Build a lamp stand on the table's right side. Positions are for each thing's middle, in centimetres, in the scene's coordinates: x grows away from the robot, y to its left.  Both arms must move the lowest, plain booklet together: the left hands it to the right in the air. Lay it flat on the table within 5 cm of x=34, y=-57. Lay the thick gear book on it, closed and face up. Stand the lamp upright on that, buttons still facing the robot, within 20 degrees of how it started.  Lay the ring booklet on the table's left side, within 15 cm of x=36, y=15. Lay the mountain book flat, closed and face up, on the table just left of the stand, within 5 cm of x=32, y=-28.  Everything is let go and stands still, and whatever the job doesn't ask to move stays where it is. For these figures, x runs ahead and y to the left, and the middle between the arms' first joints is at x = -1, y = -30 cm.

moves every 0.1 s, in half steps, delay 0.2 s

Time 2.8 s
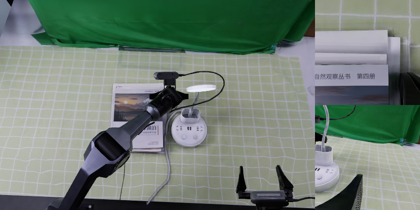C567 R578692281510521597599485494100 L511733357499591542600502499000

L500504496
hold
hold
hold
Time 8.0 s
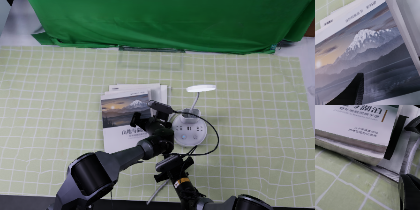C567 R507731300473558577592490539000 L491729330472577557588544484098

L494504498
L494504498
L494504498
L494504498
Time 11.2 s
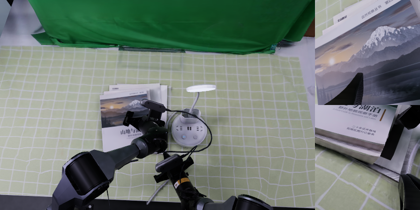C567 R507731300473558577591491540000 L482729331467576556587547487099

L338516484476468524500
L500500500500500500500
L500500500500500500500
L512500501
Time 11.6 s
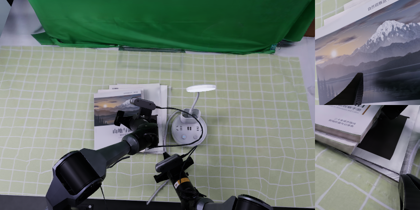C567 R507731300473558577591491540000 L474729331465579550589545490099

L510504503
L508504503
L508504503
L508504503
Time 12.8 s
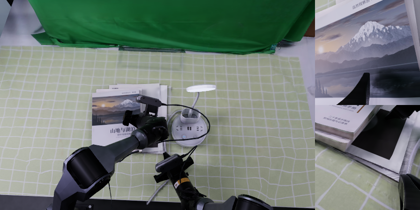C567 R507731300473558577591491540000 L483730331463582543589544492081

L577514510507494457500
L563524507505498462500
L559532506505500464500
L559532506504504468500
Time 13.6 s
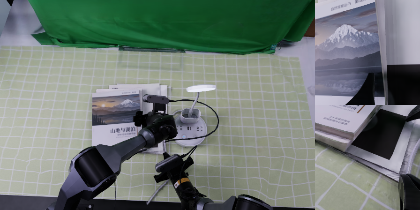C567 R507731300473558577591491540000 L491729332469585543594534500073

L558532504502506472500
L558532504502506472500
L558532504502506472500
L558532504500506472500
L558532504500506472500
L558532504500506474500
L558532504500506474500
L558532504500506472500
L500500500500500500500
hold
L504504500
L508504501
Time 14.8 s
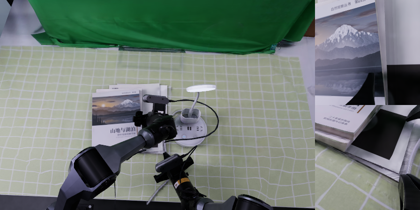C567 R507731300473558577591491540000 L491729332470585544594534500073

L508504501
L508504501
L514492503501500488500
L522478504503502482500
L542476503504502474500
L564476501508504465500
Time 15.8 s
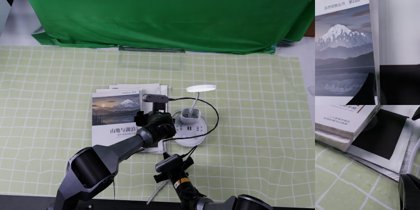C567 R507731300473558577591491540000 L493728333476587543596526501073

L540518501501506484500
L540528501503506484500
L540534501503506484500
L538538501501506484500
L540538501501508486500
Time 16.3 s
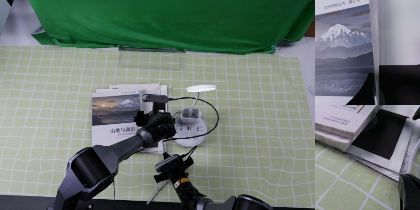C567 R507731300473558577591491540000 L493728333476587544597526502073

L540538501499508486500
L540538499499510486500
L538538499499510486500
L540538499499510486500
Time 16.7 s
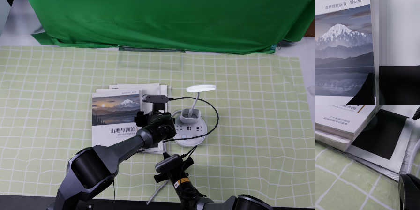C567 R507731300473558577591491540000 L493728333476586545597525503073

L540536499499510486500
L540538499499510486500
L540538499499510486500
L540536499499510486500
L540538499499510486500
L540538499497510486500
L540538499497510486500
L540536499499510486500
L500500500500500500500
hold
L504504500
L504504500
L512500497498504496483
L520496495495506492483
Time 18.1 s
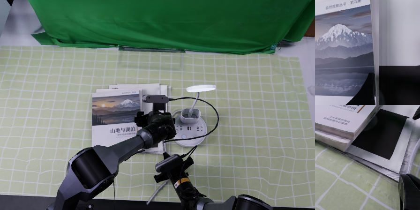C567 R507731300473558577591491540000 L493728333476586545597526503073

L536500495497508488485
L552504498499510484492
L554512498501510484500
L548520499501512486500
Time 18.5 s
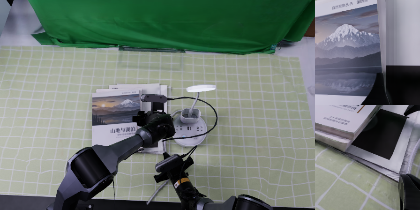C567 R507731300473558577591491540000 L492728333474586543596528503052

L529502506505510490512
L523500508505508492512
L523502508505510492517
L523506508505510490512
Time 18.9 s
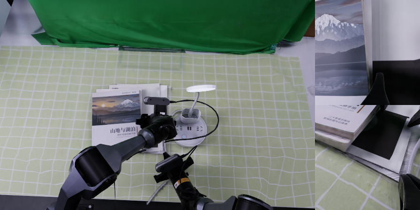C567 R507731300473558577591491540000 L495732331477588541597525501057

L525506508505510492506
L518506505504508496500
L516504505504508496500
L516504505504508496500
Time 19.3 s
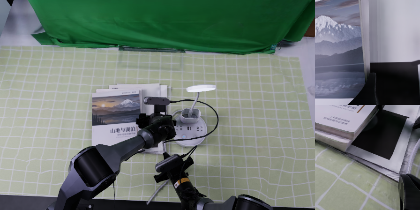C567 R507731300473558577591491540000 L495732332479588542597522501070

L516504505504508496500
L516504505502508496500
L516504505502508496500
L516502505504508496500
L516504505504508496500
L516504505502508496500
L516504505502508496500
L516504505502508496500
L516502505504508496500
L519502509506512496508
L523504510506514494508
L517510509506512496500
L512518505504510498500
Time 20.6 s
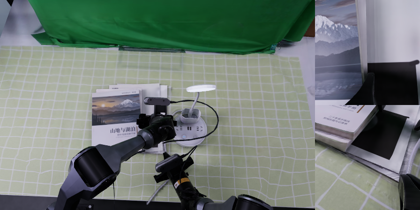C567 R507731300473558577591491540000 L496733332481588543598521500075

L502518504502508502500
L490520503498506504500
L468522502497502508500
L448524500495500514500
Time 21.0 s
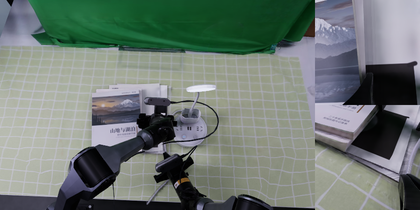C567 R507731300473558577591491540000 L497733332482588545598521499077

L418522502493496519500
L390524500490492523500
L364524500486492525500
L340524500482490527500
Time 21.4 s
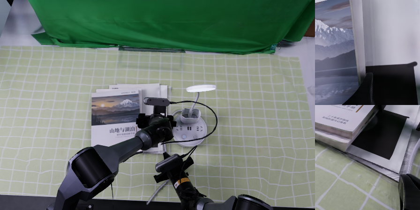C567 R507731300473558577591491540000 L496733332485588546598518496077

L320524501480486528500
L313524498478486528500
L313526494476488530500
L315526489474488530500
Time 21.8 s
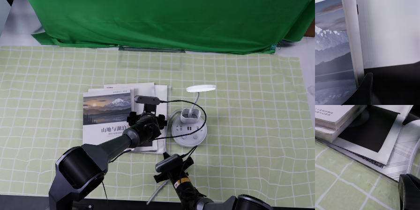C567 R507731300473558577591491540000 L487733333489589544598516493078

L318526485472490528500
L322526479472492528500
L500500500500500500500
L500500500500500500500
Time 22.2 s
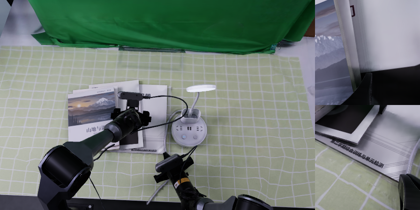C567 R507731300473558577591491540000 L475734336490591540599514493079

L508500495500496506500
L504502496498496506500
L500502498498500506500
L500502500500504506500
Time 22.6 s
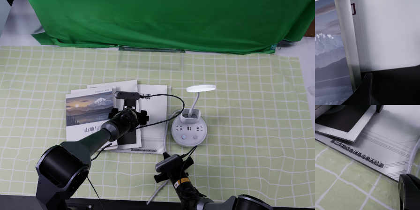C567 R507731300473558577591491540000 L473734336490592539599513495079

L500502500500506506500
L500502500500506506500
L504502474501502512500
L508500447499498518500
L492508446497496520500
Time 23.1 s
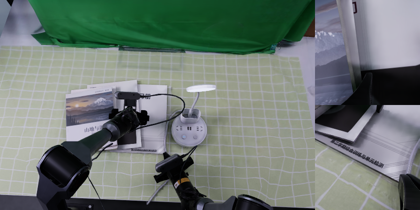C567 R507731300473558577591491540000 L473734336489591539599513497079

L475514456493500521500
L415518456482496531500
L356518444471490544500
L342518445467494539500
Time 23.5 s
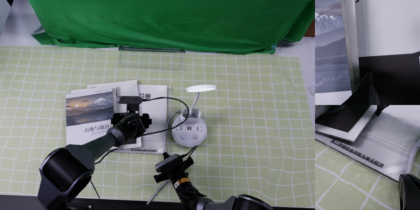C567 R507731300473558577591491540000 L474733332484590540599517502078

L332518450466496535500
L500500500500500500500
L500500500500500500500
L496504496500494504500
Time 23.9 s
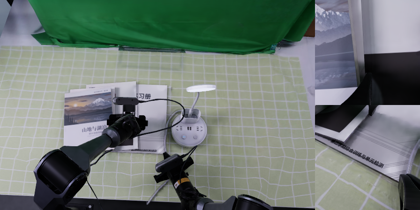C567 R507731300473558577591491540000 L470733330484591537598517500079

L492504501
L494504500
L494504500
L498504504500508506500
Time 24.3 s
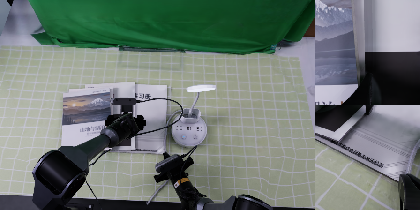C567 R507731300473558577591491540000 L469733330483592536598517503079

L501506508500512506500
L486510503497508510500
L474516500495506514500
L447518492489502519500
L419518486484498525500
L396520481480498528500
L376518479478494530500
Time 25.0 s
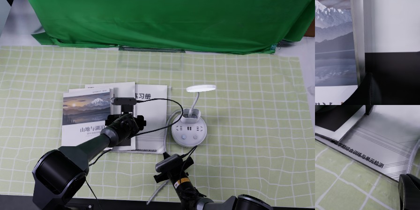C567 R507731300473558577591491540000 L469733330483592537598518501079

L366518478478492530500
L360518476478492528500
L362518476476494528500
L366518474476494526500
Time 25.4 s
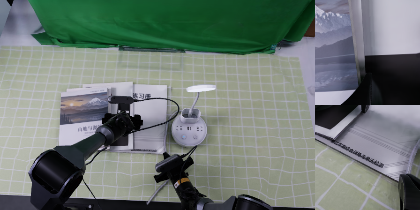C567 R507731300473558577591491540000 L465733331485592535599517498079

L370518473476496524500
L374518471476496524500
L374516471478498524500
L500500500500500500500
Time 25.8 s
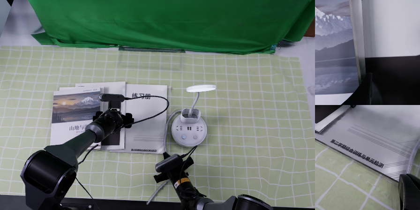C567 R507731300473558577591491540000 L458733332486593533599516497079

L500500500500500500500
L502502496
L500502496
L498502496
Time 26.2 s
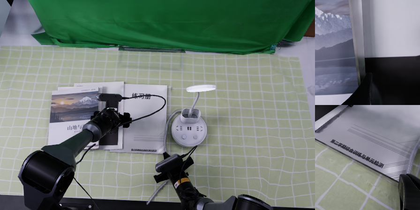C567 R507731300473558577591491540000 L457734332487594533599515497079

L498502498498504506500
L498502498498504506500
L498502498498504506500
L501502486501504510500
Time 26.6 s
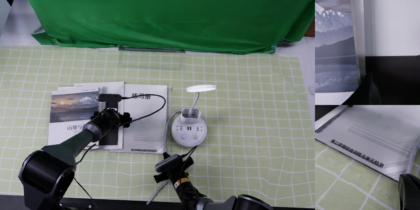C567 R507731300473558577591491540000 L457734332487594532599514499079

L502502474501502514500
L492508471497502514500
L480514469493502515500
L455514465485502517500
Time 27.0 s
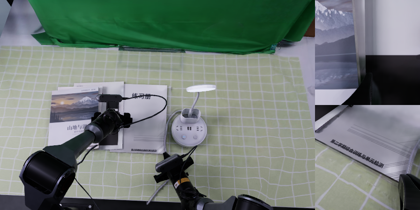C567 R507731300473558577591491540000 L457733332484593534599517502078

L429516459480502524500
L404516451474502526500
L380518443468500530500
L372518443470500528500
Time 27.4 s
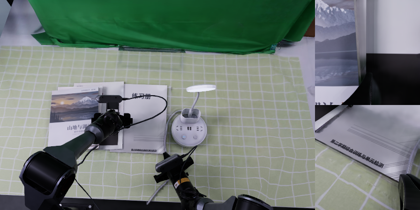C567 R507731300473558577591491540000 L457733332484593534599516502079

L370516449472500528500
L370516453474500526500
L375516457476500524500
L500500500500500500500
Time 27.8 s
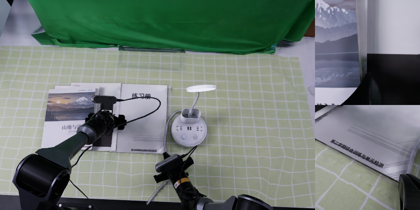C567 R507731300473558577591491540000 L451733330485594532599517497079

L500500500500500500500
L503504492
L502502496
L502502496
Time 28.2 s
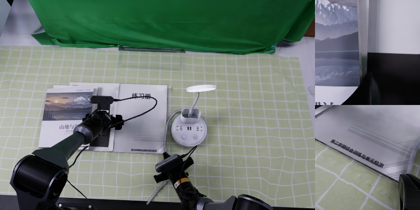C567 R507731300473558577591491540000 L449734330486594531599515499079

L500502498498504506500
L500502498498506506500
L502502498498506504500
L502502498498506504500
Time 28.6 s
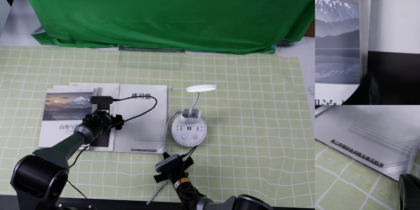C567 R507731300473558577591491540000 L449734330485594531599515501079

L500502498498506504500
L505502512499512508500
L510502525499518510500
L506504524499518510500
L501508518500512506500
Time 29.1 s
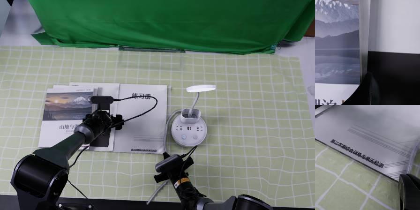C567 R507731300473558577591491540000 L449734330484594530599517500079

L480514501497502508500
L457520489489498515500
L436522481485494519500
L416522472480492522500
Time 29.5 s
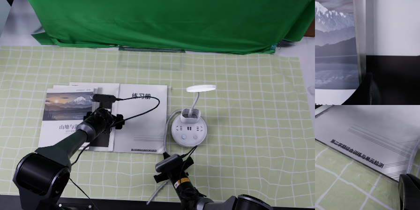C567 R507731300473558577591491540000 L450733331483594530598520495078

L408522471480492522500
L399522467478492522500
L398520471480492524500
L398520471480492524500
L455506493495502512495
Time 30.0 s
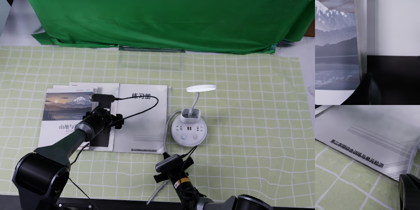C567 R507731300473558577591491540000 L449733331484594529598518496079

L513494517508510499495
L531460514506510502492
L545428509504508504494
R501484512487500509514 L546432497511494483495
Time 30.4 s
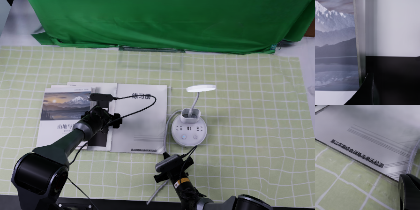C567 R507731300473558577591491540000 L448734331484594529598518496074

R502468524473498518508 L545444491521480456500
R496468534462500523506 L541458485528468440500
R489476537456500525500 L539464485531462434500
R483482535453500521507 L541462487535458433500
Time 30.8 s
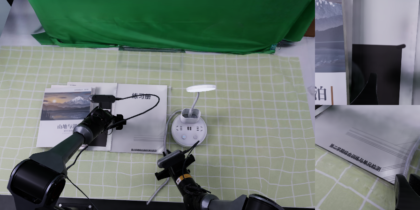C567 R508729302470563572592499540009 L453729327491596528600508502068

R484484533453502519506 L543458487537458435500
R484484531453506513509 L545456487538454437495
R486484533453512509506 L545456487540452439495
R484488525458512503508 L554452492536462445500
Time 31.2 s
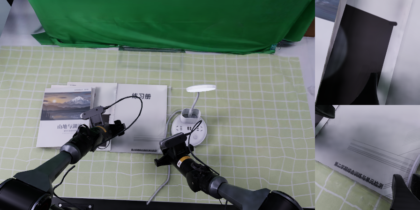C567 R505728308462575554591520536017 L458729320515590540593473527067

R491498519468514498506 L540454497533464463500
R497506518467520492500 L537452491534458465500
R500510524467526486506 L536454477533446463500
R498508526465530483506 L534456467533436457500
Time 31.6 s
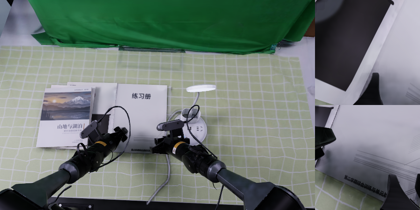C567 R502727312463584540592530524026 L464727315526579555573447543063

R500512526466534478500 L535454461533434455500
R500516522468536476500 L535460455531432456500
R503532512479526483500 L534466445531432456500
R504548502487514491500 L536470439531432456500
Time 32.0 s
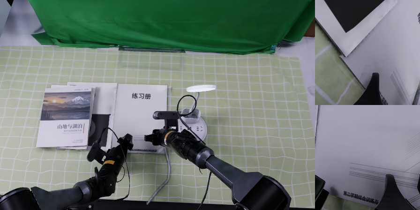C567 R501728317476593529597524502032 L470724307518566573544428554063

R506538498494504494500 L529492462524454466500
R502520500 L519516485515476479500
R502504500 L514512499509494487500
L520496503507500489500
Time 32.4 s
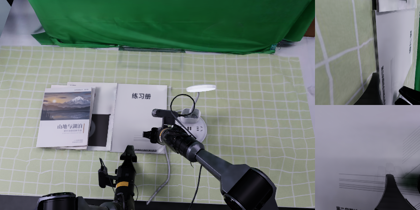C567 R502734317484596523598518493032 L472725298502554584512417554063

L522488502506506494500
L522488500504506496500
L522488500502506496500
L522488500502506496500
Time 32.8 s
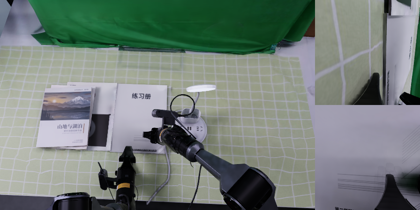C567 R502735317484596523598518493032 L471727298500552586507415552063

L520490501502506496500
L518490501502506496500
L512492501
L506494500
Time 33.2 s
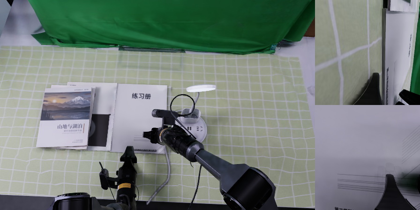C567 R502735317484596523598518493032 L473726298501551586508414551063

L502496500
hold
hold
hold
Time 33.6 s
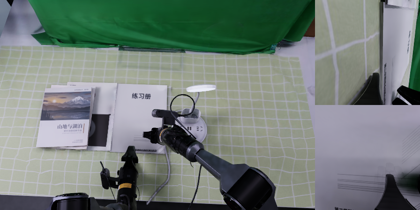C567 R502735317484596523598518493032 L474726298503551586507414551063

hold
L498482500
L500464500
L488468527493520515493
L474480554488540529493
L463496569485558539493
